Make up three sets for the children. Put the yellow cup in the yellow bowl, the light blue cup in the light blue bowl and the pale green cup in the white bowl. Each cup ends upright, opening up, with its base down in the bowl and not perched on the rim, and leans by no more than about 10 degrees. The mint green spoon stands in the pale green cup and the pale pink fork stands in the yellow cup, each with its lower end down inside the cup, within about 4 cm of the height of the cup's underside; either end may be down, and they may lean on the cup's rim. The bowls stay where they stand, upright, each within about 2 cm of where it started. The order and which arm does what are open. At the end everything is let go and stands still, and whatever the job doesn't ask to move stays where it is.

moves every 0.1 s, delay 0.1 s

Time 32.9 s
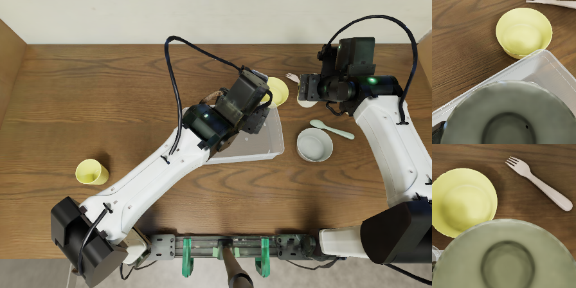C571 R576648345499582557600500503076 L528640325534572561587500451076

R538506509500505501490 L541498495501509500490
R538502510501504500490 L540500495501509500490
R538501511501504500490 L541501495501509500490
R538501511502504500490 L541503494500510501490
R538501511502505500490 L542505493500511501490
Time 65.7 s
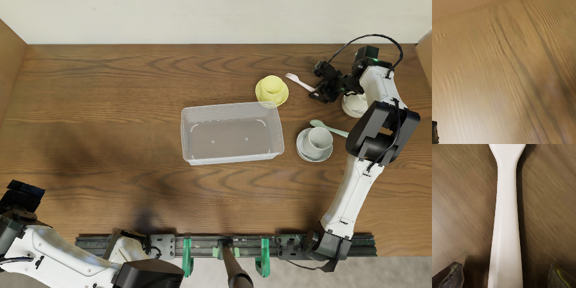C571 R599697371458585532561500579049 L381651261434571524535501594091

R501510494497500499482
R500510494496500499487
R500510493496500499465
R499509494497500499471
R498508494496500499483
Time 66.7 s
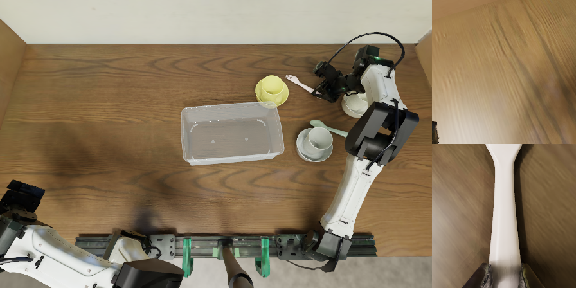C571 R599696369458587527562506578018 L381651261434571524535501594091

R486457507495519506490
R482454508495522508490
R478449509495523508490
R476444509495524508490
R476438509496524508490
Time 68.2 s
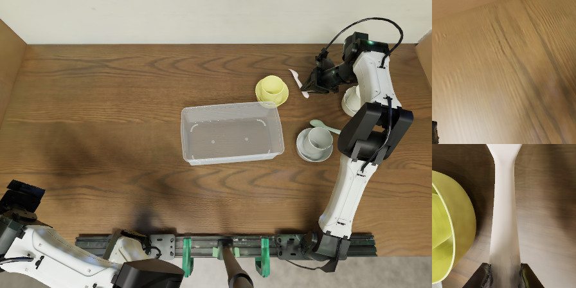C571 R582683364453587516588547501018 L381651261434571524535501594091

R471428507499523512490
R477433507503517509490
R476432508504517509490
R475430507503518510490
R471429505501521511490
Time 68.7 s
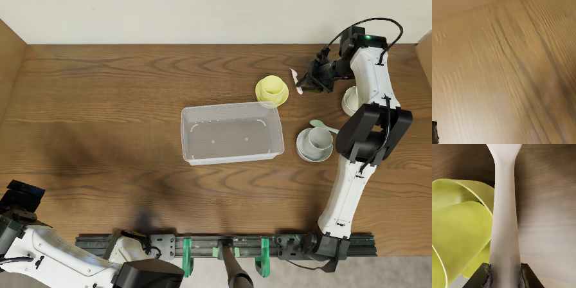C571 R577676364450585516581552472018 L381651261434571524535501594091

R469429504499522512490
R469429502498523513490
R470430502498523513490
R471430501498523513490
R470429501497523513490
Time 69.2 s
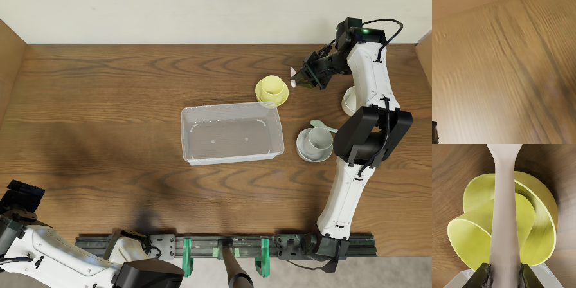C571 R569668365448583519564553444018 L381651261434571524535501594091

R470429500497523513490
R469430500498523513490
R470428499498523513490
R476433499502516511490
R476437497501517511490
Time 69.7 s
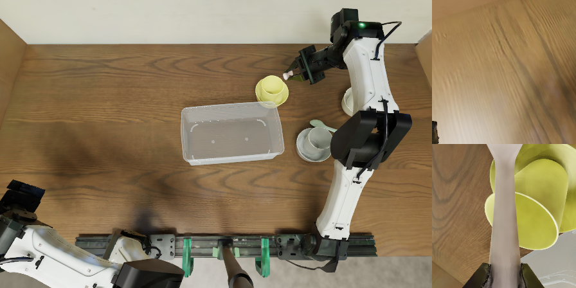C571 R562661365446581521539547421018 L381651261434571524535501594091

R474439496500518511490
R469437494499520512490
R466438491498521513490
R474445491500516511490
R476452489498515511490
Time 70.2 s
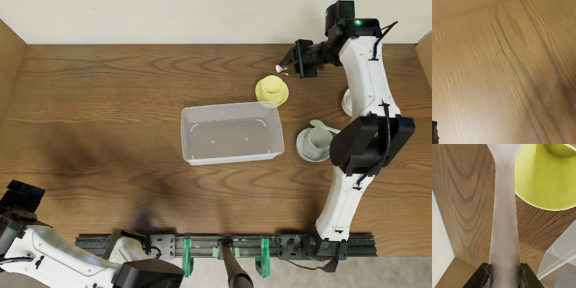C571 R555653365445579527516541410018 L381651261434571524535501594091

R478457489498514510490
R477458489499513509490
R480456490502509508490
R483456491503508507490
R485458491504508506490
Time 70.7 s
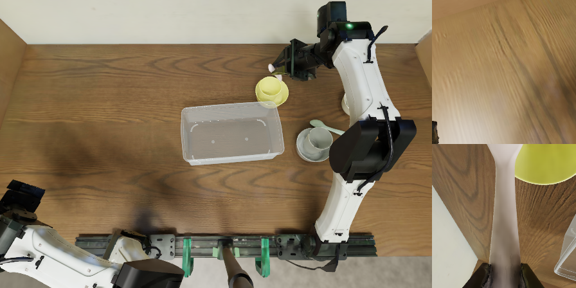C571 R550653363444578528497532405018 L381651261434571524535501594091

R483460491503508506490
R482460490503507506490
R482461490503507506490
R485461491504506505490
R488460492505504504490
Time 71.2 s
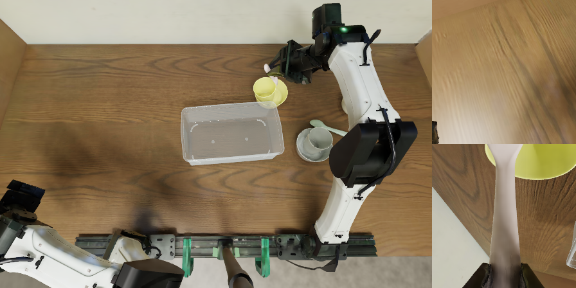C571 R547653362444578529487525404018 L381651261434571524535501594091

R490459493507502503490
R491459494508501503490
R492459494509500503490
R491459494509499503490
R491459494510499502490
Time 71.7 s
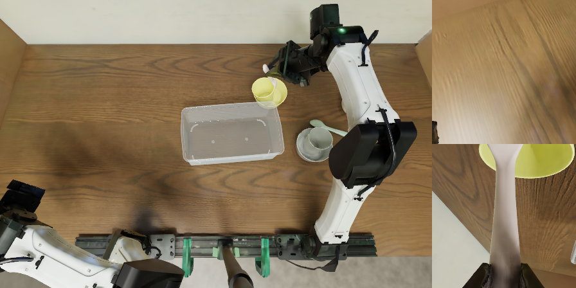C571 R546653362444578529483523404018 L381651261434571524535501594091

R492462494509499502490
R495470495507499502490
R498483497504500502490
R499494499
hold
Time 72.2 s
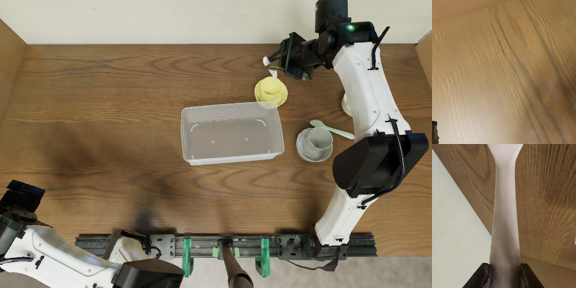C571 R544642360443574535483531406018 L381651261434571524535501594091

hold
hold
hold
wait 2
R503511501
R504521502
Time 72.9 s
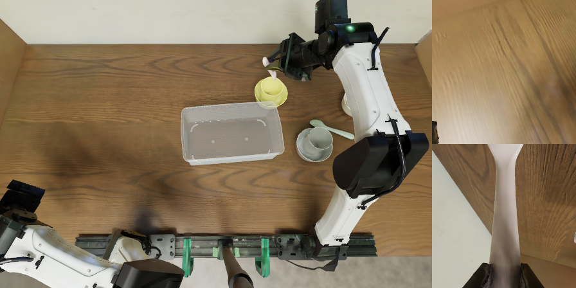C571 R544643360442574535483531406018 L381651261434571524535501594091

R505532502
R507536502
R509537502
R511538502
R511535502
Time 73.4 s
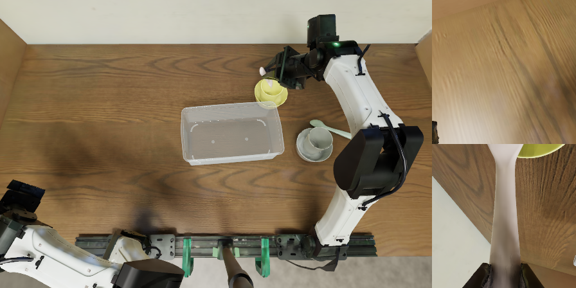C571 R544656361442573535482530406018 L381651261434571524535501594091

R510533502
R508528502
R507526502
R506521502
R506519501497499499490
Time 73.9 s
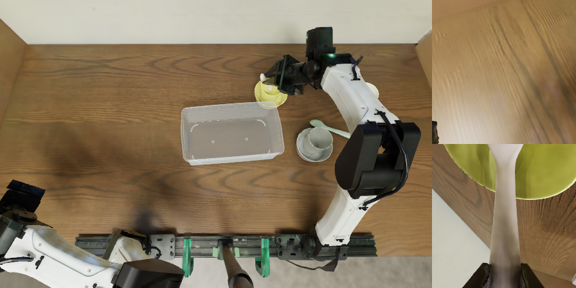C571 R546663362442573536482532407018 L381651261434571524535501594091

R506518501497499499525
R506517502497499499525
R506516501497499499519
R506516501497500499500
R506511501
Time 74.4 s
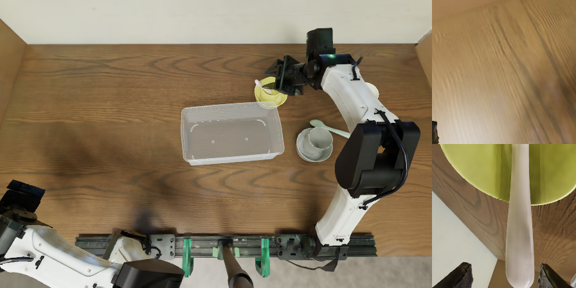C571 R546664362442573536483532407041 L381651261434571524535501594091

R505507500
R507501499
R509495498
R512484498
R513473500
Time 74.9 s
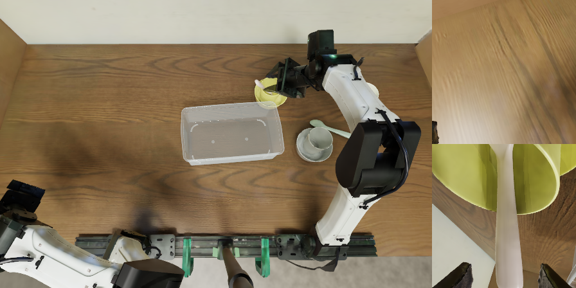C571 R548666359442575532483527405041 L381651261434571524535501594091

R514464503505499499500
R513458503506499499500
R509463504507499499500
R506470505508499500500
R503477505507499500500
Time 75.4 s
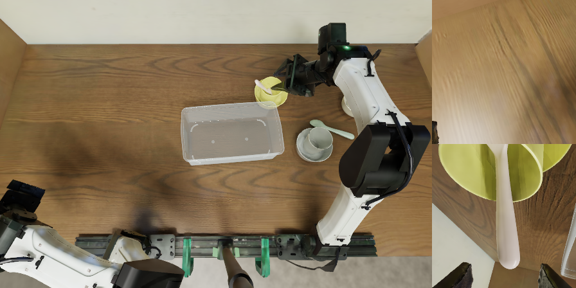C571 R552660358442576530483525405041 L381651261434571524535501594091

R503481504505499500500
R503482504505500499500
R503482505505500499500
R503485505505500499500
R502489503504500500500
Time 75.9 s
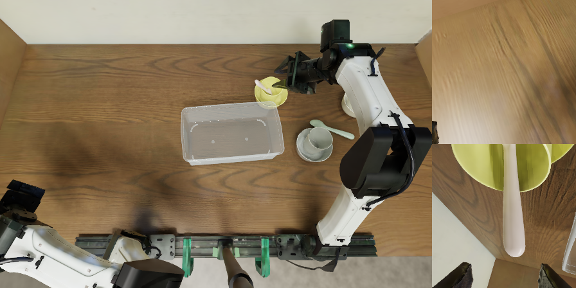C571 R552657358442575532483528405041 L381651261434571524535501594091

R501494501
hold
hold
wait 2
R510505496498501499500
R520509492496502498500
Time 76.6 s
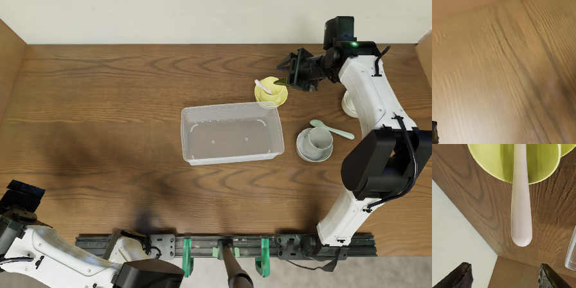C571 R553654359442574534483530406041 L381651261434571524535501594091

R532514487494503497500
R537518483493504496500
R538522481493503495500
R537525477491503494500
R538527477490503494506
